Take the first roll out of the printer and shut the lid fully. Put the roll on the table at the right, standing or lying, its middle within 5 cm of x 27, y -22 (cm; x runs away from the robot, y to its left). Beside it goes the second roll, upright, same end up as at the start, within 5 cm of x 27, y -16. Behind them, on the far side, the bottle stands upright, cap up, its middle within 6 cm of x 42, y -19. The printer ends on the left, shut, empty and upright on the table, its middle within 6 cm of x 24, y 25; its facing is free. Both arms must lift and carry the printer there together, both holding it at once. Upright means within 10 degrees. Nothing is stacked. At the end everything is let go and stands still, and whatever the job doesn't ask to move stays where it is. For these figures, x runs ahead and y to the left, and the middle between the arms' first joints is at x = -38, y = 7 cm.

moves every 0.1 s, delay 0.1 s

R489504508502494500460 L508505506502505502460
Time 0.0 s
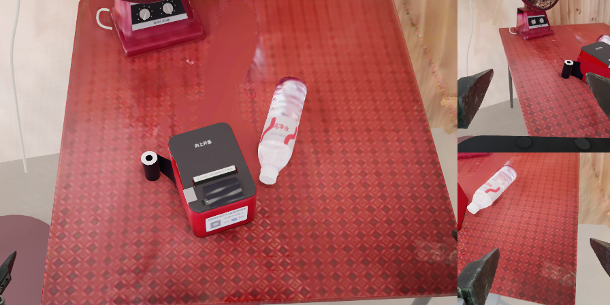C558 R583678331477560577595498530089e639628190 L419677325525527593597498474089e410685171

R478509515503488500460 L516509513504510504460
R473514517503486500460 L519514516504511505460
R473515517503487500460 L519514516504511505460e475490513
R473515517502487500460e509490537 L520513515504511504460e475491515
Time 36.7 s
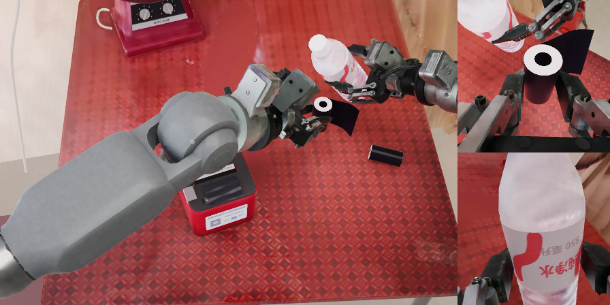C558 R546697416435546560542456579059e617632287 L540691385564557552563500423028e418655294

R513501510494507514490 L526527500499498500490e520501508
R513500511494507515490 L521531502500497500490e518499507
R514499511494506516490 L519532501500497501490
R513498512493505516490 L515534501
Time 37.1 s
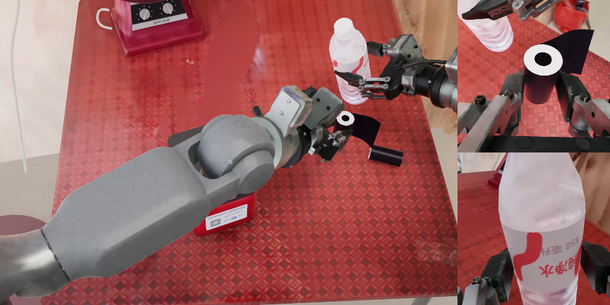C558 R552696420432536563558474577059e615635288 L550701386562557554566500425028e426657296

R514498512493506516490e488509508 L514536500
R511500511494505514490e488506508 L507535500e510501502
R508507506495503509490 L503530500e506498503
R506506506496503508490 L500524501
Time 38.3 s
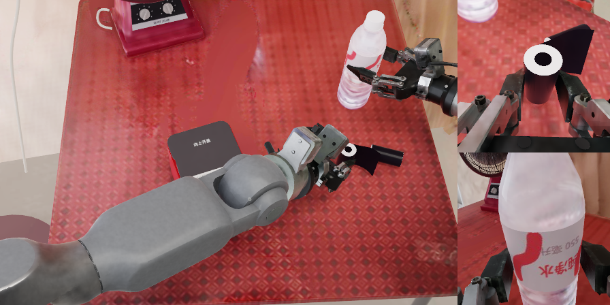C558 R559701424429524566568500573059e607643293 L554723386561557555567499426028e434661296

R498506501 L501507500
R499504502e493497505 L502506499
R498501502e494496505 L502504499
R498502500 L502502499
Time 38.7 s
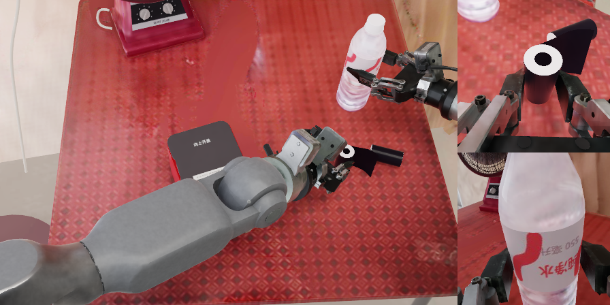C558 R559703425429523566568501573059e605644294 L554725386561557555567499426028e434661296

L502501499
L502501499
hold
hold
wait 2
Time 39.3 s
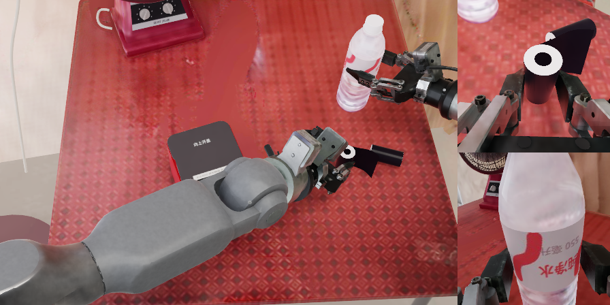C558 R559703425429524566568500573059e605643294 L554725386561557555567499426028e434662296

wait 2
R499500500500500500530 L500500500500500500540
R499500500500500500530 L500500500500500500540
R500500500500500500524 L500500500500500500540
R500500500500500500508 L500500500500500500534
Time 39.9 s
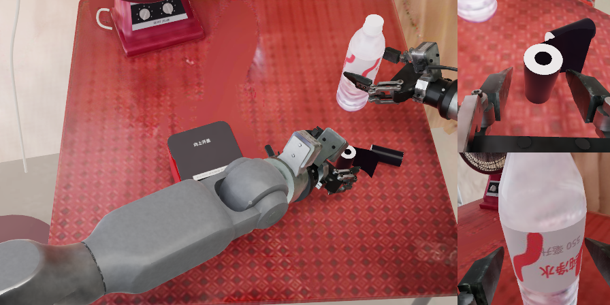C558 R558704425429524566568500573084e605643294 L554726386561557555567499426060e434662296

L500500500500500500522
L500500500500500500513
hold
hold
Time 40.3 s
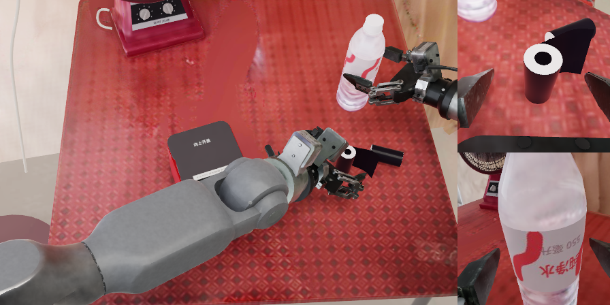C558 R558704425429524566568500573088e605643294 L554726386561557555567499426087e434661296

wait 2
R505498496 L494487495
R510495491 L488474490
R516493489 L485464488
R512495493 L493475492
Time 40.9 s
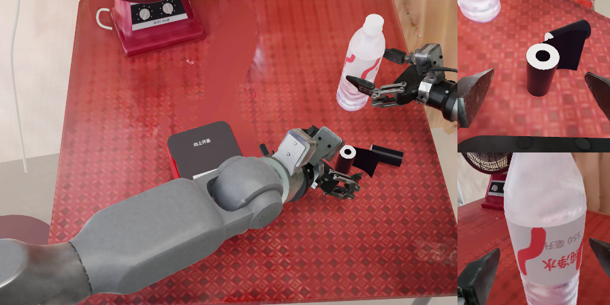C558 R560703422429524566568500574088e607641293 L551721383561558554567500426087e429660296

R510495492 L490478492501502499500
R512494489e511484495 L482475491501503500500
R517492488e514481493 L475468493501503499500
R512497491 L488477495e482481499
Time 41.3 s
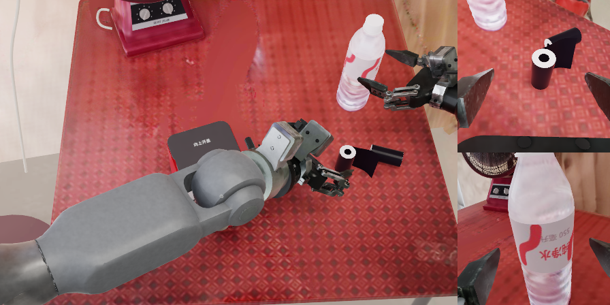C558 R564700419429523566568500573088e612637290 L545712380562557553565500424087e421655295

R511495487 L485481495501502499500e481479498
R513493480500499500500 L478480493501504500500
R513494485 L480483498
R508496483500498499500 L481486497501503500500
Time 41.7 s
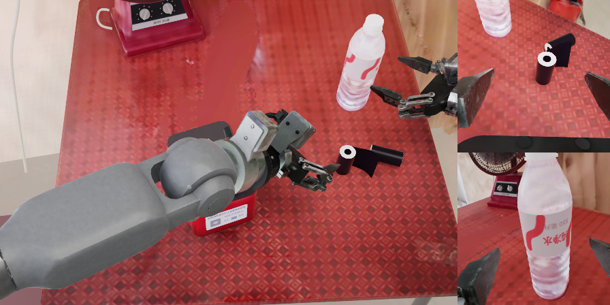C558 R569699413428524565567500574088e617632286 L538704378565556551562500422087e412648293

R503497476500495498500e511485491 L478485492500505499500
R501499472499493498500e510485491 L465486495501504499500
R495503471499492497500 L466488494501504499500
R487506473499492497500 L467495492501504500500e474486484
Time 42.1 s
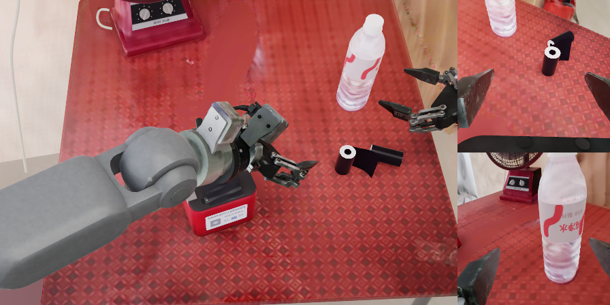C558 R569698404424527559562499579088e621628283 L528699376569555547557499418087e403644289

R483506475499492497500 L467496493501504499500
R479506478499491497500 L466499493501504499500
R477506481499491497500 L465499494501504500500
R475507484499491497500 L465499493500504500500
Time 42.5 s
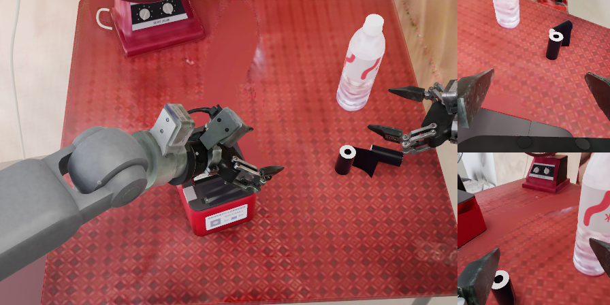C558 R562701394419532550552498586088e622626282 L515698373572554543552499414087e393640282

R472507485499491497500 L465498493500504499500
R472508486499491497500 L464500494501503499500
R472508486499491497500 L464501495501503500500e483503479
R472508486499491497500 L464500495501503500500e485504480
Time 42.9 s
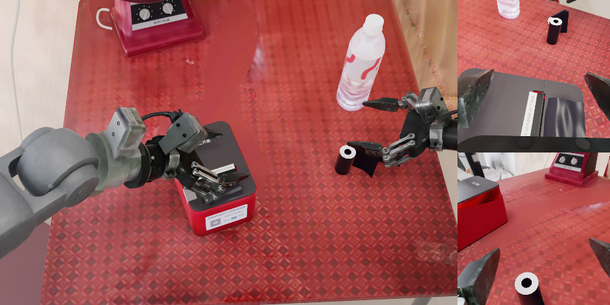C558 R552704389416536540542497591088e620625285 L503697370575553539547499412087e386638276

R472508486499491498500 L465498496500503498500
R471508486499491497500 L464500495500504499500
R472509487499491497500 L463503496501504499500
R472508488498491497500 L463505496501503499500
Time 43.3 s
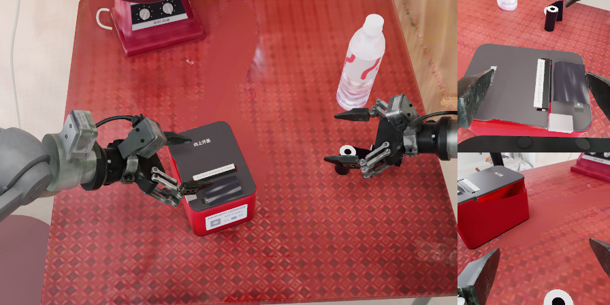C558 R541708384413540529530497595088e615625289 L490698367579552534540499408087e381638269

R472509490499491497500 L462507496501502500500
R471510492499491497500 L465511495500503500500
R470510494498492497500 L466514495500504499500e496509490
R482506498499495498500 L478511498e498509493
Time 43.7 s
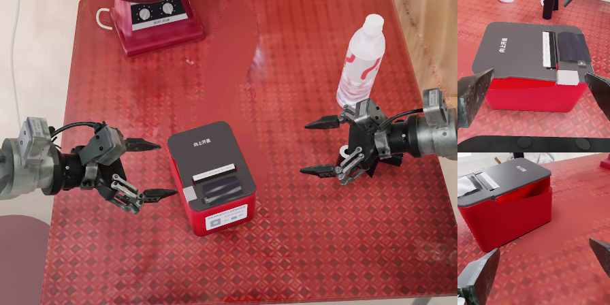C558 R528711380412545515516498599088e608625294 L475701365582550529533500406087e377638264

R484505501500495498500 L486514502
R483506503500495498500 L494516501
R479505502499495498500 L494520500
R484504502499496499500 L498517500
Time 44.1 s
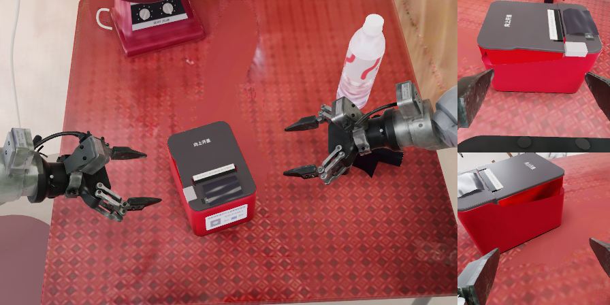C558 R521713380413548508509499600088e601627299 L470707365582550529533500406087e377641263

R488502503500497499500 L502513501
R490503503 L503511502
R492502501499498500500 L502509502
R494502500 L501507502
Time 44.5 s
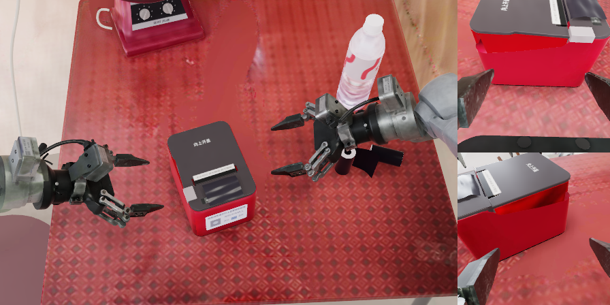C558 R516714381413549504504499600088e596629302 L471712365582550528533499406087e379643264

R494502502500499500500 L501506501
R494502502500498499500 L501506501
R493502501 L502507501
R495501502 L501506501
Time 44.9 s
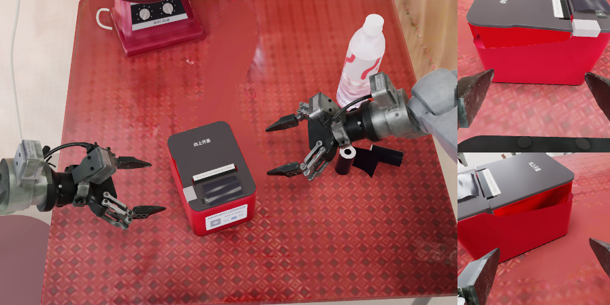C558 R514715381413550502502500600088e593630303 L471714365582550528533500406087e379644265

R498501500 L500503501
Re496499502
Re496499502
hold
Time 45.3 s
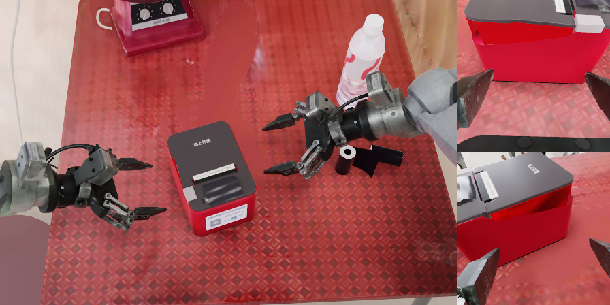C558 R513715382413550502502500600088e591631303 L471715365582550528533499406087e380645265

hold
hold
hold
hold
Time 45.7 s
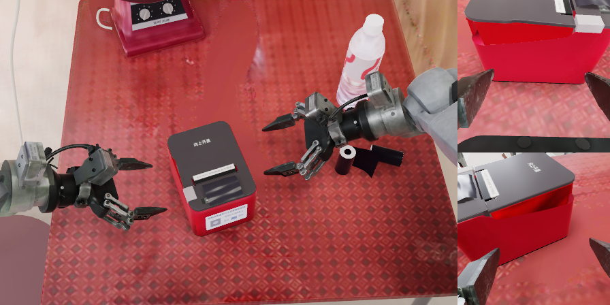C558 R513715382413550502502500600088e591630304 L471715365582550528533499406087e380645265

hold
hold
hold
hold
R496501499500499500460 L503501501
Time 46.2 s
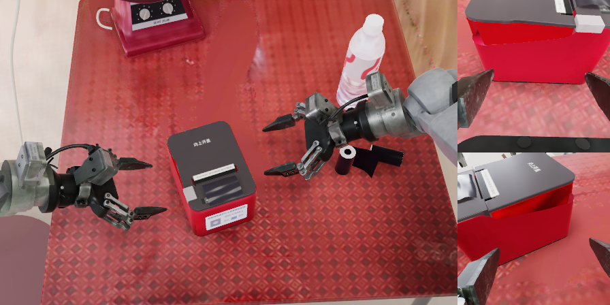C558 R513715382413550502502500600088e591630304 L471715365582550529533500406087e380645265

R492503497500499500460 L506503502500501500500
R490505496500500500460 L507505502
R490506495500500500460 L506505502
R490506494500499500460 L506505502
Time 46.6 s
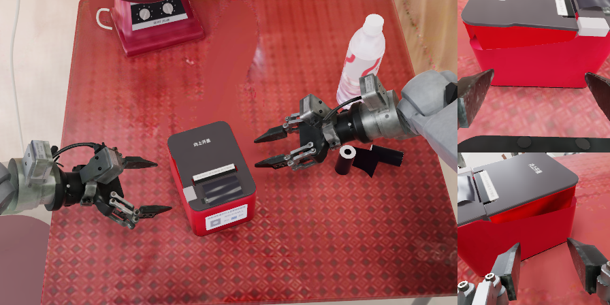C558 R511716381413550502502499600043e590630304 L474716366582550528532500405087e381646267

R490505495500499500464 L507505502
R490505495499500500479 L507506502
R490506495499500500494 L506506502
R491505495 L506504502
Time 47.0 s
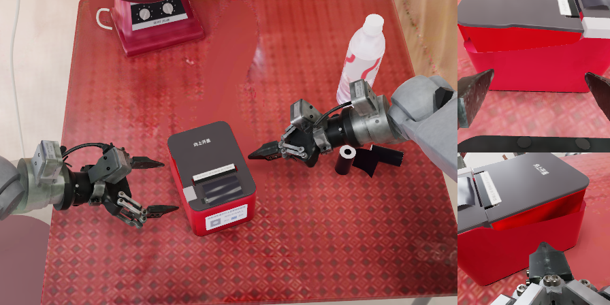C558 R507717380413550502501499600000e589630304 L476718367582550528532500405087e383647268

R491504495 L507502502
R492503494e495494502 L507500502
R492501494e494494502 L507499501
R493500495500498500500 L507497500500501499500
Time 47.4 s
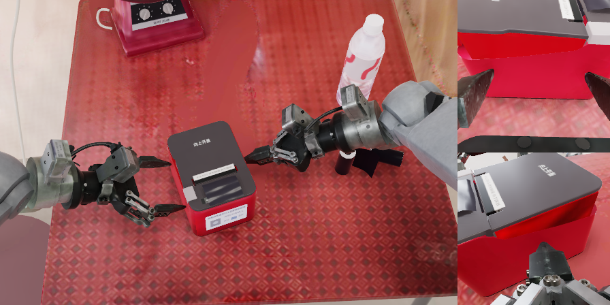C558 R504718379413549502502500600000e588629305 L479718368582550528532500405087e384647270

R491500493 L508495499
R489499492 L510494499501501498500
R486498491499497502500 L513492500
R484495491499497502500 L515488500501502497500
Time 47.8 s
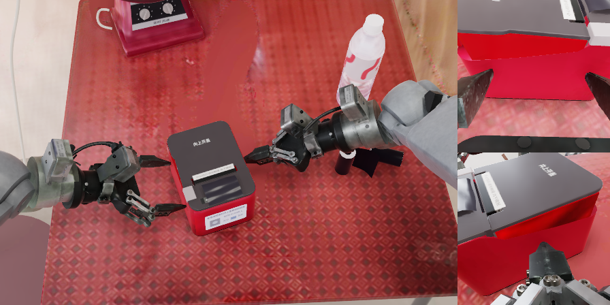C558 R504718379413550502502499600000e588628305 L479719369582550528533500406088e384647270

R483492492499497503500 L517485499501503497500
R483484491499497503500 L516477499502503497500
R483475491499498503500 L516468499502502497500e498499498
R483464492499498503500 L516458499502502497500e496496496
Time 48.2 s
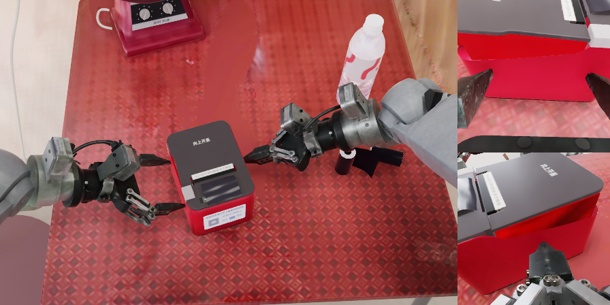C558 R503717378413550502502500600000e588627305 L479717369582550528533499406089e384647270

R485460491499497503500 L517452498502503496500
R485472490500496503500 L517463497502503496500
R485485490500497503500 L517475498502503496500
R485494489499497502500 L517484497502503496500
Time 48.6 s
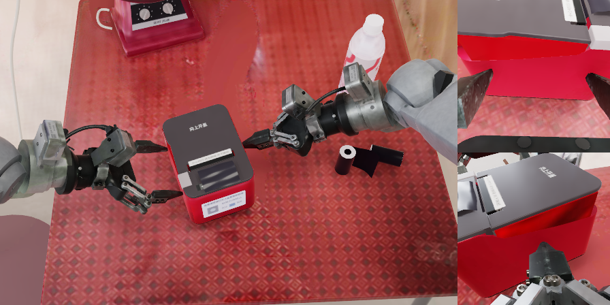C558 R503707379413550502502499600000e591620304 L479708369582550528533499406089e382645268

R485495489499497502500 L517484497502503497500
R485495490499497502500 L517484497502503497500
R485495490499497502500 L517485497502503497500
R485495490499497502500 L517485497502503496500
R485495490499497502500 L517485497502503496500
R473496490499497502500 L505485498502503497500
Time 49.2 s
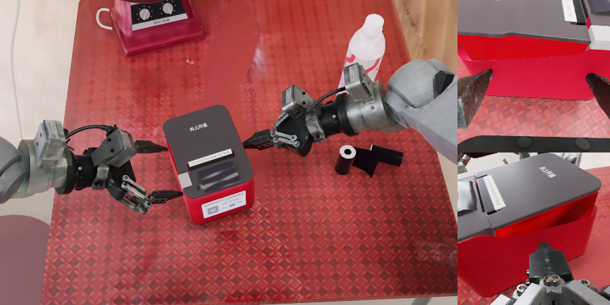C558 R503707379413550502502499600000e590620304 L479708369582550528533499406089e382645268

R462496491499497502500 L492485498502503497500
R453494490499497503500 L484485499502502497500
R452492490499497503500 L484486500502502497500
R451492490499497503500 L484486500502502497500
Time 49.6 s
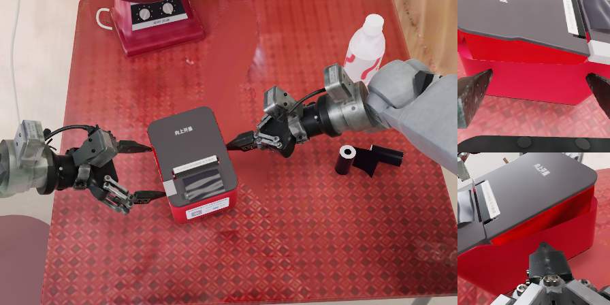C558 R495708379414551502501499600000e586620305 L471708369582550528532500405089e380644266

R450492490499497503500 L483486501502502497500
R450491490499497504500 L483486502502502497500e499504496
R451490489499497504500 L484486502502502497500e499505497
R451491489499497504500 L484486502502502496500
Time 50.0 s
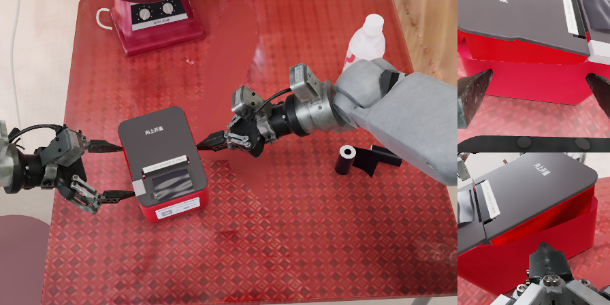C558 R483707379414551501501500600000e580621307 L459708369582550528532500405089e379644264

R450491488499497503500 L484487502502502496500
R453498488499497503500e481513504 L487493503502502497500
R456503488499497504500e482519503 L490499503502501497500
R464510488498497504500 L498506503502501497500
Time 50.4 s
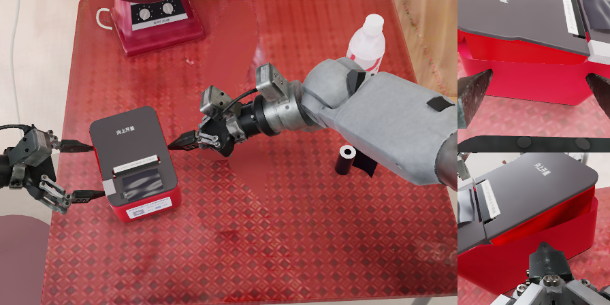C558 R471708379414551501501499600000e574624309 L447709370582550528532500405089e378645263

R471515487499497503500 L505510503501502497500
R478513487499497503500 L512508503501502497500
R480510486499497503500 L515505503501502497500
R481508483498496503500 L515505500501502498500
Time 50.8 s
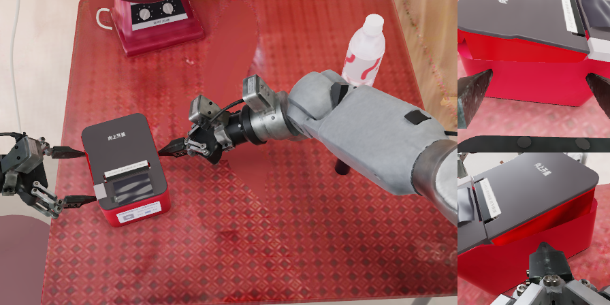C558 R468715381413550503502499600000e569630310 L443714371582549529533500406089e380647264

R482508481498496502500 L515506498500503498500e505510503
R486507482497496501500 L513506496500503499500e504509502
R490507483497496500500 L511506495
R494506486498497500500 L506506494499502500500
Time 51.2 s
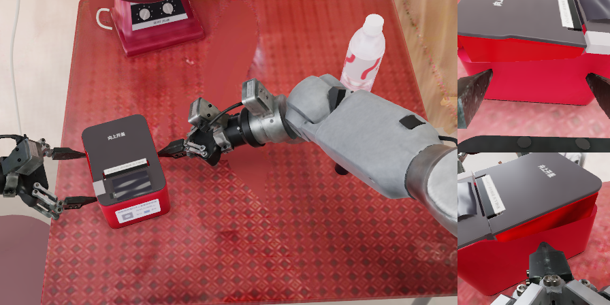C558 R467717381413550503502498600000e568632310 L443717371582549529533501406089e380649264

R498504491499498500500 L502504495499501500500
R498502493 L502502496
R505495496 L494495494499500501500
R512489500499499500500 L487489491
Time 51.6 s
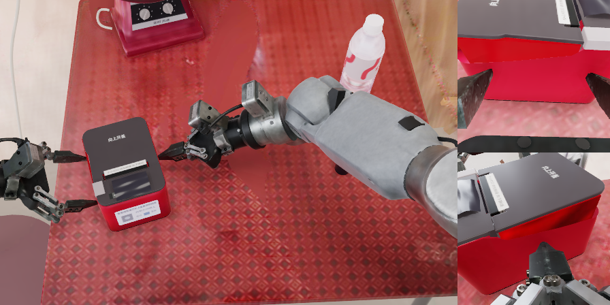C558 R467718380413550501501499600000e568632309 L443718370582549528532500405089e380650264

R510490503 L489490495
R506495504e508499499 L496495499
L501498499
L501498499
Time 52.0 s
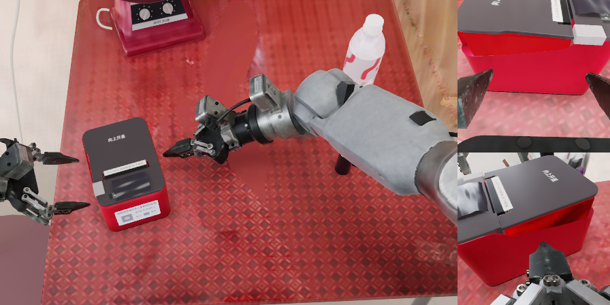C558 R470715380413550501500499600000e571631309 L439716368582550528533500406089e379648262

L501498499
hold
hold
hold
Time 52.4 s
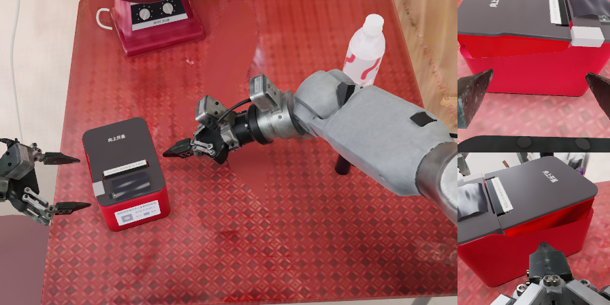C558 R470715380413550501501500600000e571631309 L440715368582550528532500405089e378648261

hold
R510493504500503500540 L489493497500497500500
R519486508500506500540 L480486493500495500500
R525471511501509500540 L474473492500491500500
R524460511501512500540 L478463492500488500500
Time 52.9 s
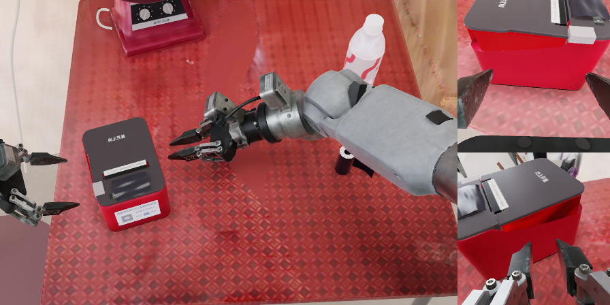C558 R475712382413550506507500600032e577627308 L434711367580550533538499407089e375645256

R519451507500513500540 L484454493501487500500
R515448504500513500539 L490452493501488500500
R507467500500507500524 L499470495501494500500
R501486497500501500511 L504489497e498501492
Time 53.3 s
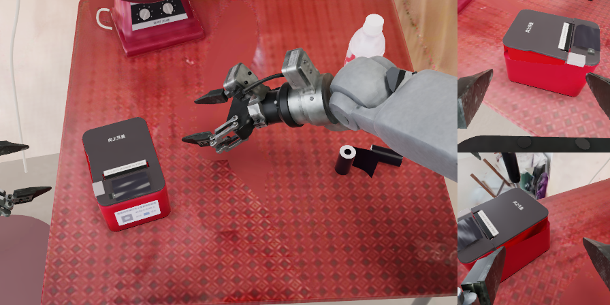C558 R483695386416550522525500597082e590614304 L426695365573550547554500416089e368638242

R499499498 L504501499e501505499
hold
L501502500
L501503500
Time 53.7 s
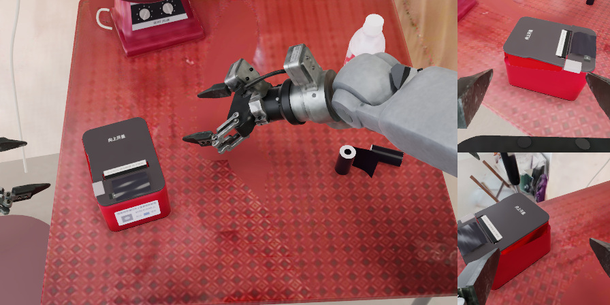C558 R483694385416550522525500597088e591611303 L427693364573550547554500416089e367638240

hold
hold
hold
hold
